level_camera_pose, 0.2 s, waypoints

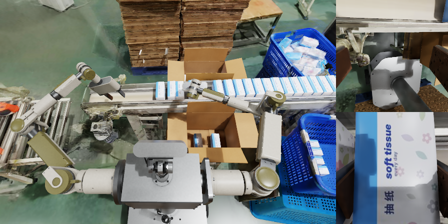R 154 1035 802, 5 87 50, 100 -5 0, 55. L -335 945 687, 33 94 10, 94 -33 0, 83. Camera 1091, -2 86 52, 100 2 0
R538759451505587550600495500055 L416736422533594510594467500083

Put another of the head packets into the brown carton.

R538759451505587550600494499042 L416736422533594510594467500084
